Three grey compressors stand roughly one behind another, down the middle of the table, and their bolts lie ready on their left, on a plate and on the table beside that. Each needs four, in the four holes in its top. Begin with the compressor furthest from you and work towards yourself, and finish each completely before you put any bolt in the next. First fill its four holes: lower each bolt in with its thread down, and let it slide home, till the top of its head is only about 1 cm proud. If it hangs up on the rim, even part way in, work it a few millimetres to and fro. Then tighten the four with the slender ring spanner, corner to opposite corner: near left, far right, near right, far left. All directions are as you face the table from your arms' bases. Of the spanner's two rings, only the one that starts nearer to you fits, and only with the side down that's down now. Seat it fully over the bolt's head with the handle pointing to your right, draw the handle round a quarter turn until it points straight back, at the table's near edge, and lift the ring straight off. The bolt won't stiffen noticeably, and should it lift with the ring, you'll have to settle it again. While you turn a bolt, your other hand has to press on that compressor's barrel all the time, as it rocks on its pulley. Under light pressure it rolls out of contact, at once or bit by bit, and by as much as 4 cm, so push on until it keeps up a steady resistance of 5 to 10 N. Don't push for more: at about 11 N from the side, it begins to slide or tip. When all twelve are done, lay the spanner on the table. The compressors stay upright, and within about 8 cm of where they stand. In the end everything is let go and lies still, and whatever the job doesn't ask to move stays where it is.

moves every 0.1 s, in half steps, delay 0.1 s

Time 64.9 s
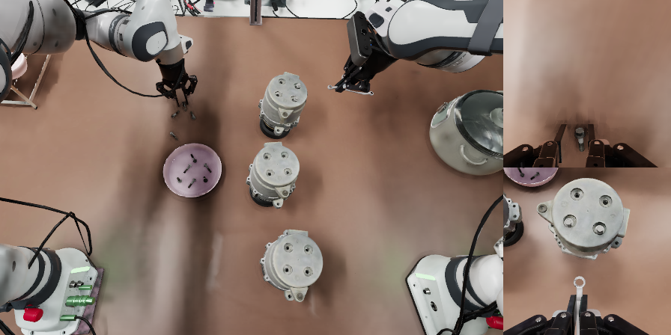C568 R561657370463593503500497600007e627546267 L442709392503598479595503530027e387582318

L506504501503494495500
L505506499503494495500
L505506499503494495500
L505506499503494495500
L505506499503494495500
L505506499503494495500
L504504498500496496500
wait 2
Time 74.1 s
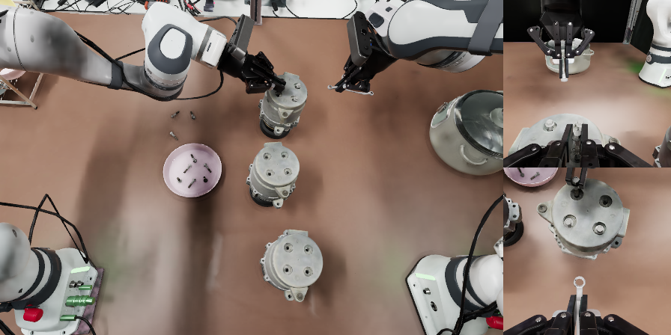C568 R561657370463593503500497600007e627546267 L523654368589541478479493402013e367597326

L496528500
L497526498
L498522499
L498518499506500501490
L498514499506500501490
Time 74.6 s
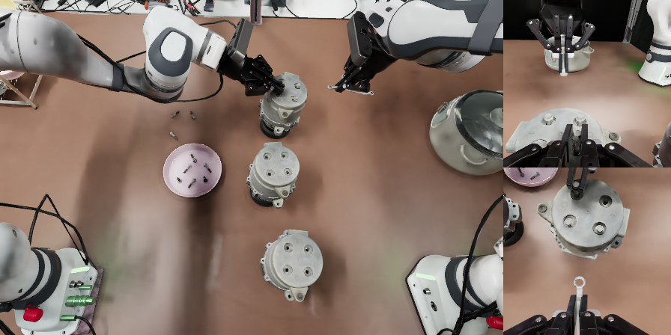C568 R561657370463593503500497600007e627546267 L522656368588541478479492403013e367598327

L498512499506500501490
L498512499506500501490
L497512501506500501490
L497512501506500501490
L497510501506500501490
L498510499
L500508500
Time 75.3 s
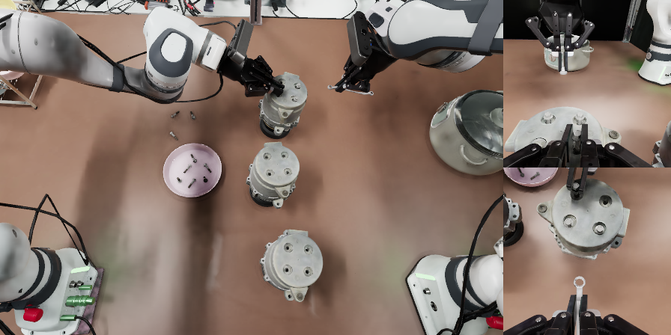C568 R561657370463593503500497600007e627546267 L522657367588541478479492403013e367598327

L500508500
L499506502
L499506502
L498506503
L498506503
L498506503
L499504502
L499504502
L499504502
L499504502
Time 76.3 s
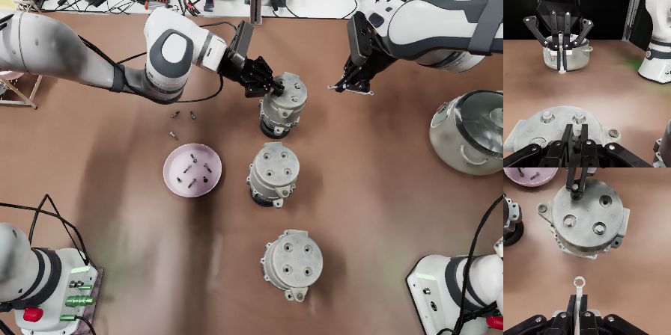C568 R561657370463593503500497600007e627546267 L522657367588541477478493403013e367598327

L499504502
hold
hold
hold
hold
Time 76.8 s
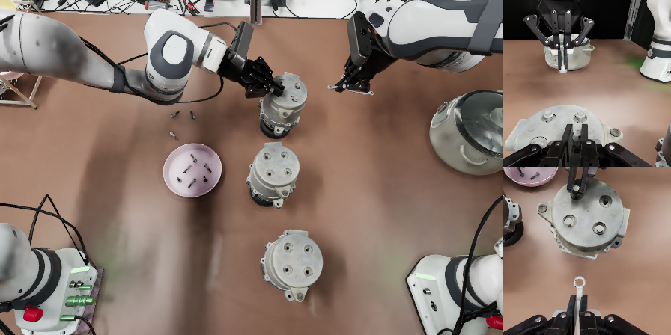C568 R561657370463593503500497600007e627546267 L523658367588542479479494402013e367598327

hold
hold
L497498501500500500528
L497498501500500500528
L498500499500500500527
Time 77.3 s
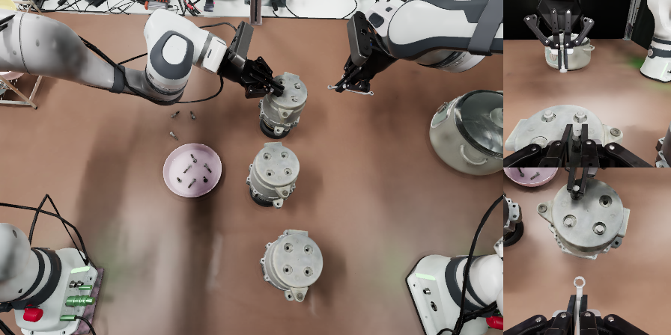C568 R561657370463593503500497600007e627546267 L522658368588542479479495402018e367598327

L498500499500500500519
L498500499500500500510
hold
hold
hold
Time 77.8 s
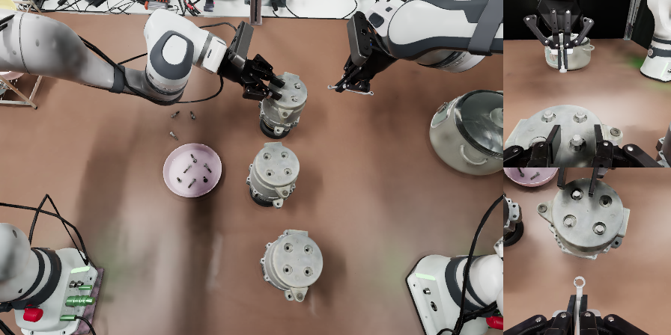C568 R561657370463593503500497600007e627546267 L522658367588542479479495402041e367598327

hold
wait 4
L493492500
L487484502
L467466509504502505500
L447450511509504508500
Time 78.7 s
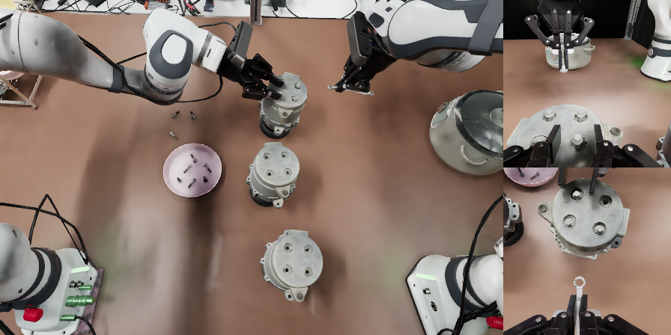C568 R561657370463593503500497600007e627546267 L522658368588542479479495402041e366596326

L409448513526508520500
L374456514538514530500
L351490510551522544500
L342522504557526552500
L349552500559530558500
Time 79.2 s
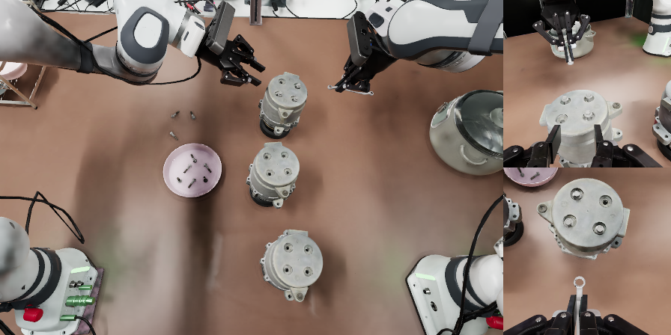C568 R561657370463593503500497600007e627546267 L505651374582556486475512404041e360583319

L360570497560534561500
L371580498557538564500
L377584500556540566500
L382584500553544568500
L385586502549546571500
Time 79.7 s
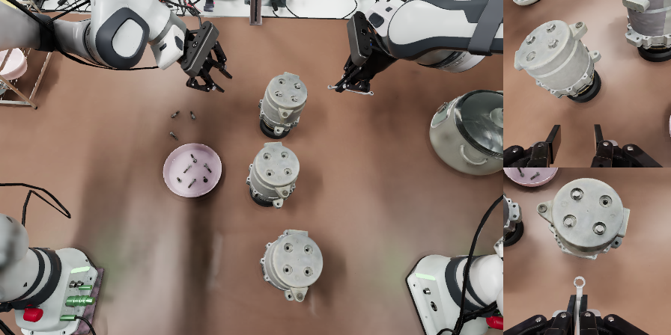C568 R561657370463593503500497600007e627546267 L482663375556583497449532420041e361567306

L391590501545548570500
L395592501539548572500
L396604499533550570500
L400612497528550570500
L417616495520542561500
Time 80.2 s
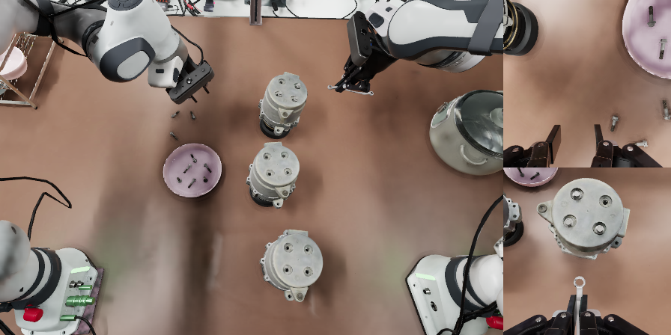C568 R561657370463593503500497600007e627546267 L461680378519597512418522447041e372560299

L432616493513534552500
L457602491506524536500
L477590489503518527500
L492576486497512517500
L499566486496508511500
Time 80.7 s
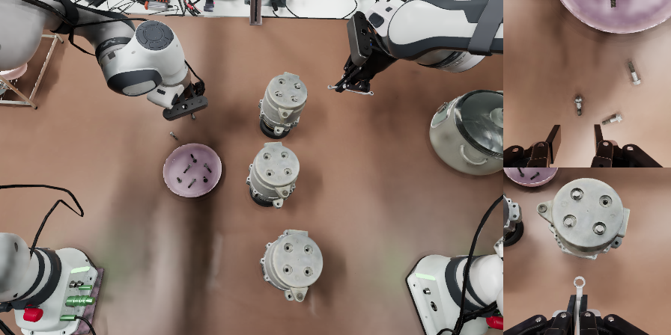C568 R561657370463593503500497600007e627546267 L450694379496598521407504463041e379561301

L507556488496504507500
L508548491497504505500
L512544491497504505500
L515540490497504505500
L516540489495504504500
